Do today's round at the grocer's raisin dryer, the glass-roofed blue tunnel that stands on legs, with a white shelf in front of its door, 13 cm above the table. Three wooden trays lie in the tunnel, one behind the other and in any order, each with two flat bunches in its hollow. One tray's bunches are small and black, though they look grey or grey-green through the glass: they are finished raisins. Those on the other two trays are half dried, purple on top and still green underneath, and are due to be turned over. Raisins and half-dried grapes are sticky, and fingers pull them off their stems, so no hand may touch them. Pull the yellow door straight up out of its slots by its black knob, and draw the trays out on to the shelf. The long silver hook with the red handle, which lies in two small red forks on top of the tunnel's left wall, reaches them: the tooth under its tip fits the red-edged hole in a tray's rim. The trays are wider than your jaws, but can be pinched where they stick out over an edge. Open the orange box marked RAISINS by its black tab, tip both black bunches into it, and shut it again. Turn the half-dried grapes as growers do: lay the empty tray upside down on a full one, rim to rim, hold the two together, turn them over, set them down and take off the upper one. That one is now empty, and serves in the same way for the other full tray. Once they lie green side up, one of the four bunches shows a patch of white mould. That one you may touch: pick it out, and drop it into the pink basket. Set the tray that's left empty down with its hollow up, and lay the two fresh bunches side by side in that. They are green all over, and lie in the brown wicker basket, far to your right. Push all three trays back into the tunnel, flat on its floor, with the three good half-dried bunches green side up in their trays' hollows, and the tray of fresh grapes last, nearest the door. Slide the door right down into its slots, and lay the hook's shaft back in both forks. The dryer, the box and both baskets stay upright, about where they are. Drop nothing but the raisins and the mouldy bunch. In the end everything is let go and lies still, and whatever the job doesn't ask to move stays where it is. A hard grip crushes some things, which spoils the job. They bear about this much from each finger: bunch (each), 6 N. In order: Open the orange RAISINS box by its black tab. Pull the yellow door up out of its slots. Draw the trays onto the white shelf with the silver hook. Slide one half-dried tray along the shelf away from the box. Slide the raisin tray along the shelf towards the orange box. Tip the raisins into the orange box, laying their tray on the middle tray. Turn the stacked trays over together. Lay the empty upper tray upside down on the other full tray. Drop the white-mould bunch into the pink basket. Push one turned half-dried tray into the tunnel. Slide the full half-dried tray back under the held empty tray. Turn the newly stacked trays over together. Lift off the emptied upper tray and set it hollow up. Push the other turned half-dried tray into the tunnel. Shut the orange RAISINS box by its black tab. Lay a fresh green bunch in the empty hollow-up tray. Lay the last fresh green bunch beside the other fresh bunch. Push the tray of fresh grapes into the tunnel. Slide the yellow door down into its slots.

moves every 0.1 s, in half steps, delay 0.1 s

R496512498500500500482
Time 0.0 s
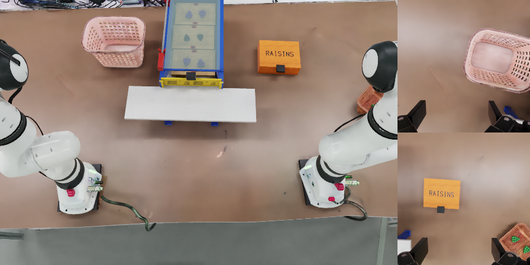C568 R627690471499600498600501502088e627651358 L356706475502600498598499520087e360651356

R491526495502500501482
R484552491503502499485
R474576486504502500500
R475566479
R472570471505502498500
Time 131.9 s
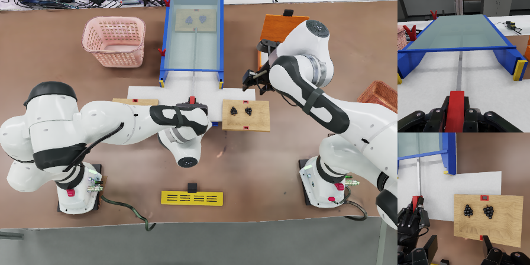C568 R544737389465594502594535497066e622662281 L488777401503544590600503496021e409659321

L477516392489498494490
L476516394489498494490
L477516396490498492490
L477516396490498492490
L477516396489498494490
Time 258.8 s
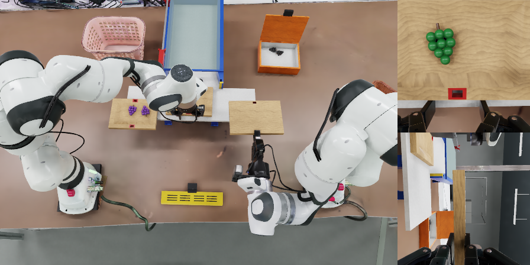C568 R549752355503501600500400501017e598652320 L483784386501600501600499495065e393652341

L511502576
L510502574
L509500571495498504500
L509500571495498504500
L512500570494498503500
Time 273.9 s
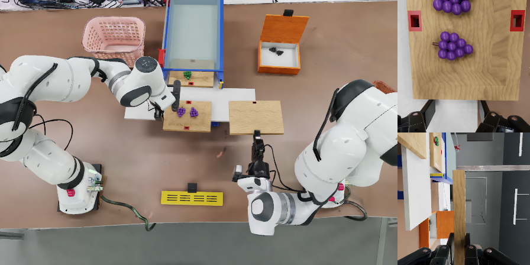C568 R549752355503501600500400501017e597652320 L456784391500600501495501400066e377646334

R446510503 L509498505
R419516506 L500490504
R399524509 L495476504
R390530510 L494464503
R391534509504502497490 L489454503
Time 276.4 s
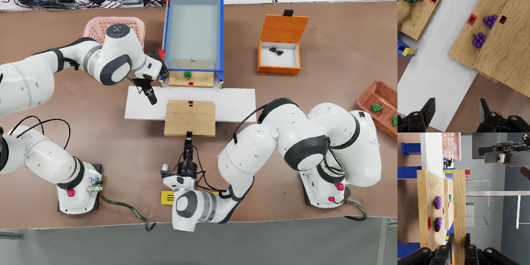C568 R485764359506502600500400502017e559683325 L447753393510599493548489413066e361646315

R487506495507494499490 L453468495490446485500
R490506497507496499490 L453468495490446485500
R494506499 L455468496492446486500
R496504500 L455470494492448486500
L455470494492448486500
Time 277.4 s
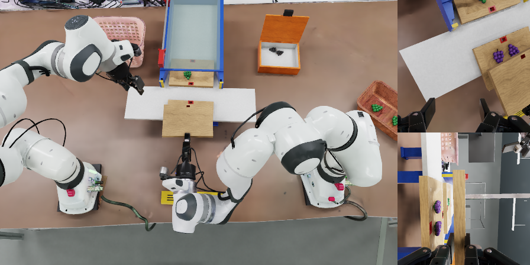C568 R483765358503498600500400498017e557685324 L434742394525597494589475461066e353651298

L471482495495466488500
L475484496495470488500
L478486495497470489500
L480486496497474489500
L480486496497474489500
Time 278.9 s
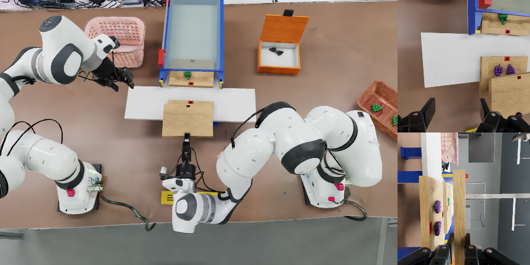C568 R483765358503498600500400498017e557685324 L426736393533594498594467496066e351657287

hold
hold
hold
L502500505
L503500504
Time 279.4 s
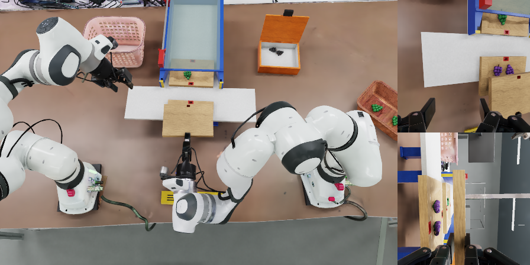C568 R483764358503498600500400498017e558685324 L426736393535594499594465496066e350658285

L503500504
L503500504
L503500504
R502508505 L503500504
R501514514498502499490 L503502504
R501526528498504499490
R501536539496506500490
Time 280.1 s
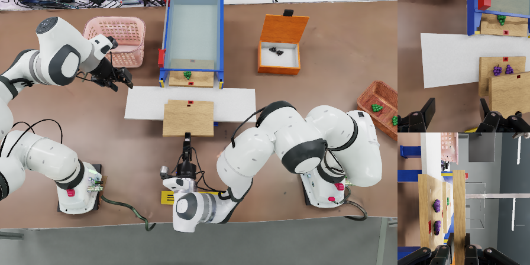C568 R484765359504498600500400498017e558685324 L426736393535594499594465495066e350658285

R498550545496508500490
R497558546496508500490
R495562534497506501490
R493564521498504504490
R489558508
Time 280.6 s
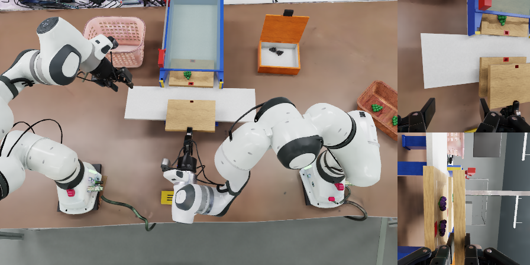C568 R486770366507500600497400500017e556686328 L426737394535594499594465496066e351657285

R487552500499502506490
R485540499499502506490
R483530498501502507490
R483522498501502507490
R485520499502502505490
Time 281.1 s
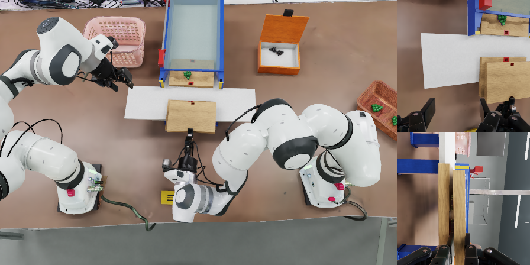C568 R486775367508501600497400501017e555689328 L426737394535594499594465496066e351657286

R485518499502500505523
R485518499502500505523
R488518498502500505523
R490516497501500503514
R493512496499500502505
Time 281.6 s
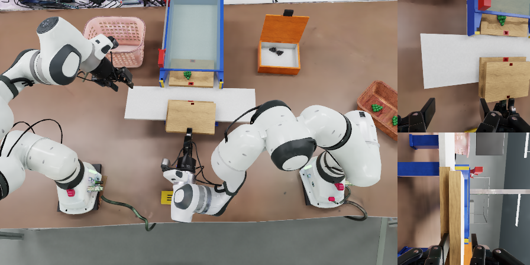C568 R485776367509501600499400501037e554691328 L426736394535594499594465495066e351657286

R496508498
hold
hold
hold
hold
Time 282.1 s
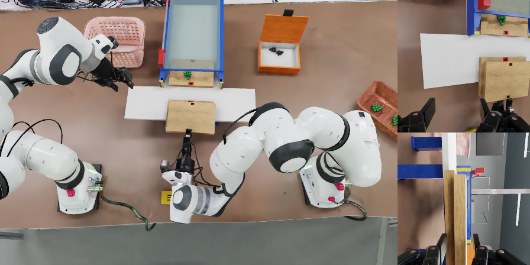C568 R484778367509501600500400501040e553693327 L426736394535594499594465495066e351657286

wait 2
R501498494
R500498488500498500500
R498500478500496500500
R497504469500494500500
R497516471
R500528479
R501534489
R502534496
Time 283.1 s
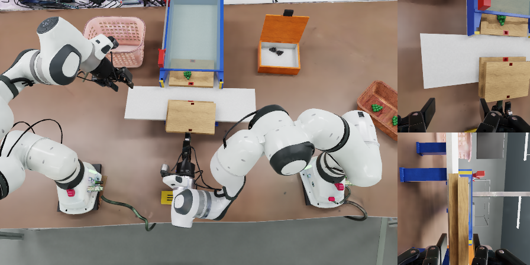C568 R483780363506501600500400501040e553693325 L426736394535594499594465495066e351657286

R499524497
R496514498
R495506497
R494502499
R495502504
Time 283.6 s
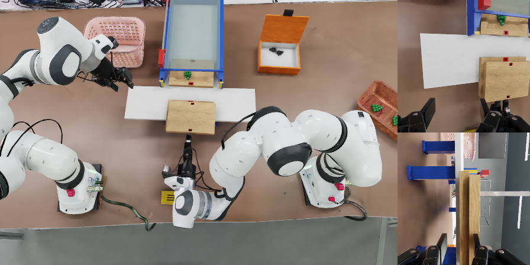C568 R484783363506502600499400502040e552695325 L426736394535594499594465495066e351657286

R496502511
R498502524
R499502536
R499502543
R501502548
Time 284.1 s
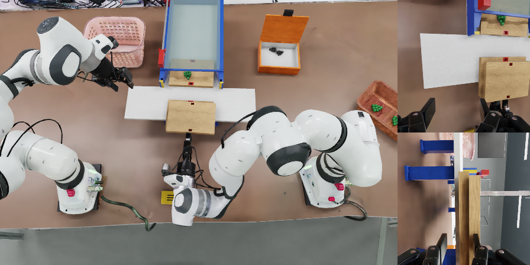C568 R484783365507501600500400501040e552696326 L426736394535594499594465495066e351657286

R503502545
R506500540
R508500527
R507498517
R506496510
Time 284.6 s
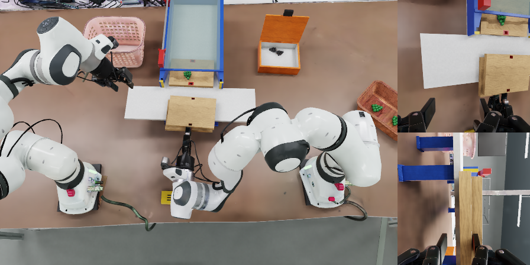C568 R483784371508501600500400501040e552696328 L426736394535594499594465495066e351657286

R505496507
R507496508
R507496508
R507488504501496498509
R504480500500498500509
R503474495498498499507
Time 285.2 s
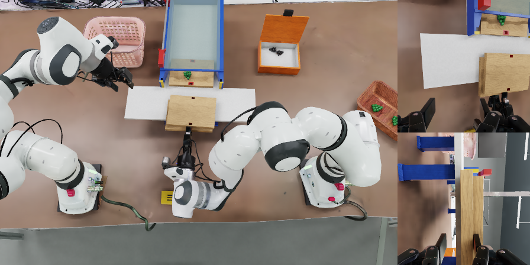C568 R484784372507500600499400500045e552695329 L426736394535594499594465495066e351657286

R500470491
R501476489
R503482490
R504490497
R504496505
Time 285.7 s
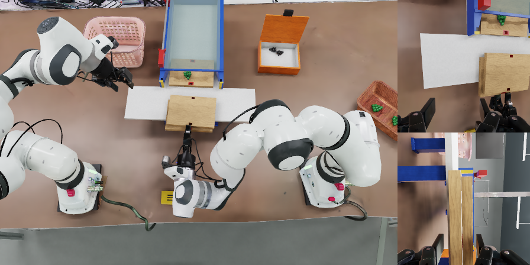C568 R483780372506500600501400500049e553692329 L426736394535594499594465495066e351657286

R505498512
R503496515
R502494517
R500494513
R500494513
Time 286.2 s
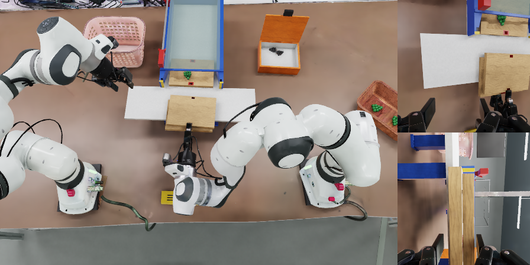C568 R484781375506501600500400501049e554692330 L426736394535594499594465495066e351657286

R500494513
R500492509
R500492504
R497492501
R496492498
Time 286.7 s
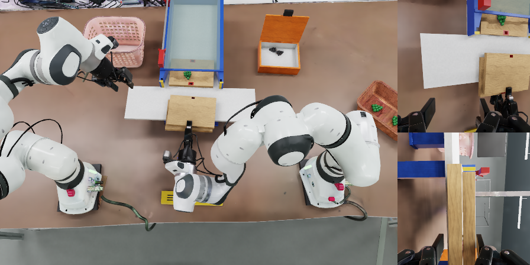C568 R485781377506501600500400501049e554691332 L426736394535594499594465495066e351657286

R496492498
R499494497501500498460
R499494497501500498460
R499496497501500498460
R499498497501500498464
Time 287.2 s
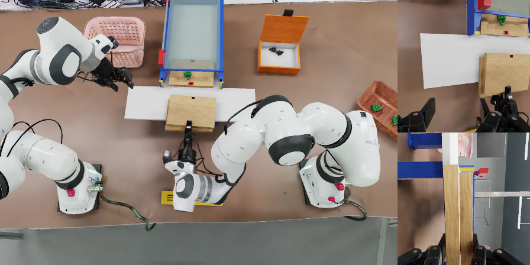C568 R484780377506501600500400501035e554691332 L426736394535594499594465495066e351657286

R501500498501500498467
R501500498501500498467
R501500498501500498467
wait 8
R501490498
R501480498
R501458498498500499490
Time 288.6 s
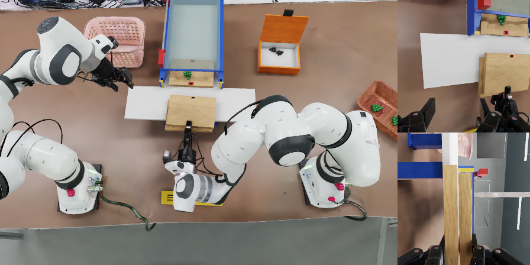C568 R484780377506501600499400501033e555690331 L426736394535594499594465495066e351657286

R503438499495500502490
R505418498482494504490
R509400500470490504490
R519390503459488505490
R527380508453486506490
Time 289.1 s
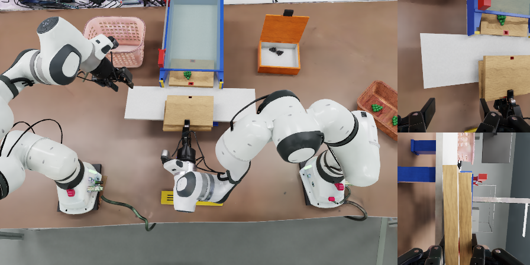C568 R482773375501509600496401509033e560682332 L426736394535594499594465495066e351657286

R533380511451486505490
R535384510451486505490
R537394507452486504490
R535402503453484502490
R531412501453484499490
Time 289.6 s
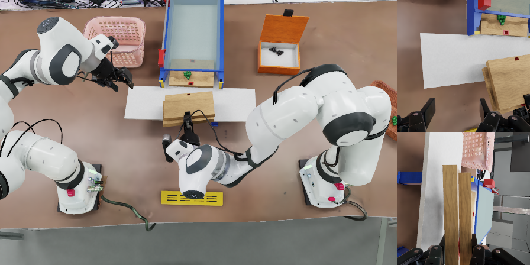C568 R484758376492541591492409540033e583660335 L426736394535594499594465495066e351657286

R529418502453486499490
R525422500454486500490
R522424501454488500490
R518428501455488498490
R514430503455488498490
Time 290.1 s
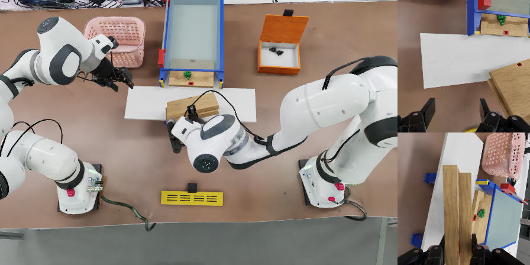C568 R488749374487568572481427566033e603649331 L426736394535594499594465495066e351657286

R510434503455490496490
R506440501454490493490
R502448501456492489490
R496452500455494487490
R488456500456494485490
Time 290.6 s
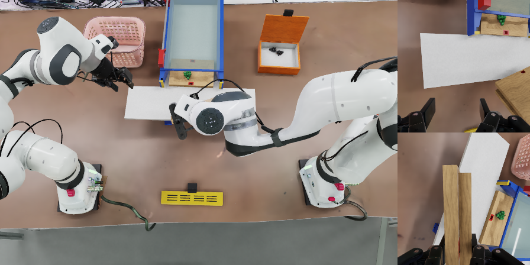C568 R493744373489587547469452582033e613647328 L426736394535594499594465495066e351657286

R488458500456496481490
R485462499460498481490
R480468498462498482490
R475474500474458477490
R474478502483418473490
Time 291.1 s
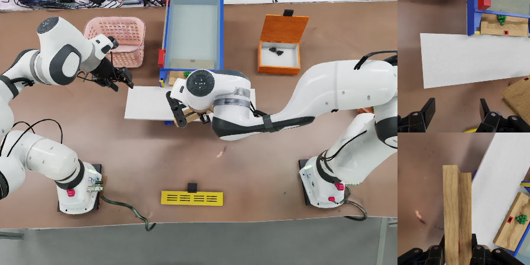C568 R495740372499597525458477587033e611647331 L426736394535594499594465495066e351657286

R476480503490386472490
R478478502493374471490
R481476501493368471490
R483474502493364471490
R483474502491364470490
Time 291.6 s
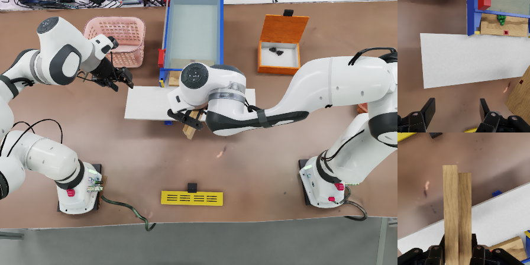C568 R494741373501597523406494533033e609648333 L426736394535594499594465495066e351657286

R483476502491362470490
R482476499493362471490
R482476499493360471490
R482480499497400471490
R481482501502442471490
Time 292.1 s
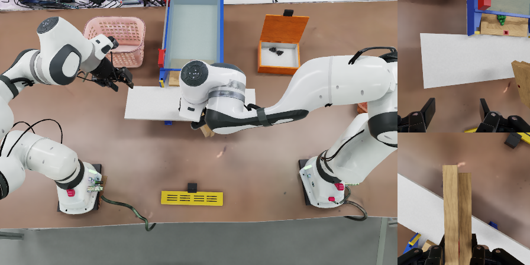C568 R494741373502597523417514446033e608648333 L426736394535594499594465495066e351657286

R479488505511472467490
R475492509520484463490
R471496511524490461490
R467498514526492462490
R466498516527494462490
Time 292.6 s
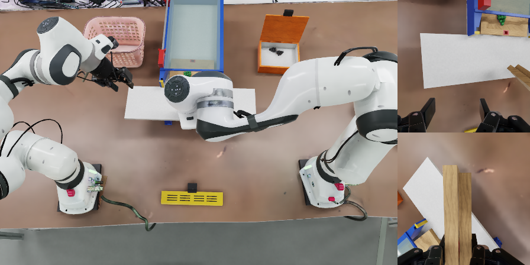C568 R496742373517593533439537430033e600651335 L426736394535594499594465495066e351657286

R468498517529496463490
R468502517533494468490
R467506514536494472490
R467510514538490475490
R470514513540488481490
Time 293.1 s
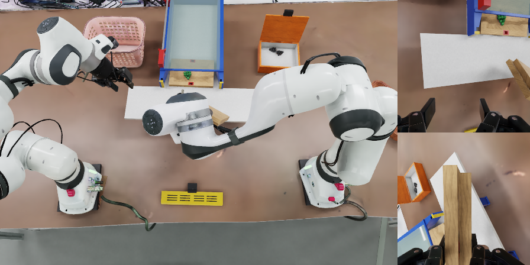C568 R494746375533578553460562433033e586657337 L426736394535594499594465495066e351657286

R473516512543486485490
R474516513543484487490
R479516514545484488490
R483518514545482488490
R485522515546482491490
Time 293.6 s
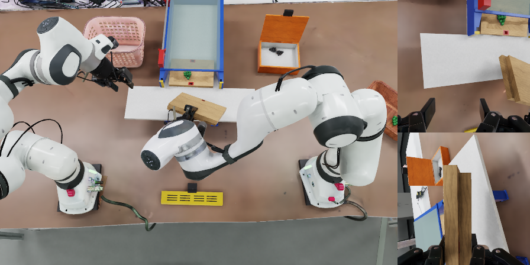C568 R490753376531559575480581445033e577663335 L426736394535594499594465495066e351657286

R487524516548480492490
R487530516549480495490
R487534516550480496490
R485542515551480498490
R483546514552480501490
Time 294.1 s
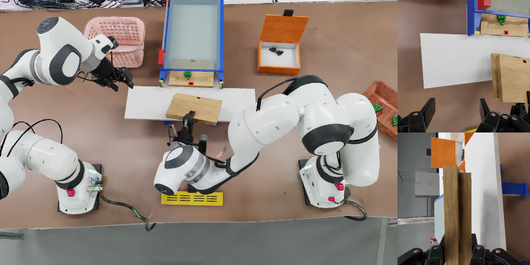C568 R488762377521535591497593465033e570670332 L426736394535594499594465495066e351657286

R482548513552480505490
R482544513549480506490
R484526509539486508490
R486514508534490509490
R485506508528492511490
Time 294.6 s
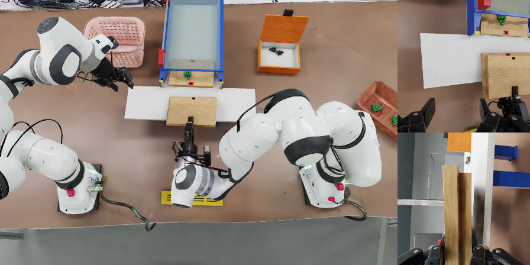C568 R486774378507511599505599489033e561679328 L426736394535594499594465495066e351657286

R485498506519494511490
R488492505515498510490
R489494503510500510490
R489498503508500511490
R491504504508502511490
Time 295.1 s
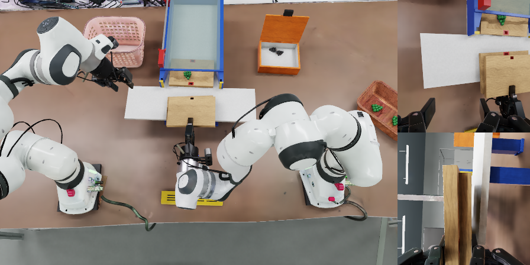C568 R486776379504503600505600496033e559683327 L426736394535594499594465495066e351657286

R491508504508502511490
R490514506506502510490
R490514506506502510490
R488518505504502509490
R488522505502502508490
